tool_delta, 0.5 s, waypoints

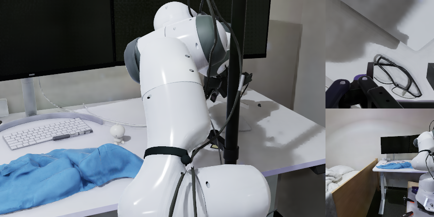R 162 499 1339, -12 89 44, -74 21 -63, 66. Camera 567, 0 36 93, 100 0 0

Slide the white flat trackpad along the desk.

R504474521507492546499
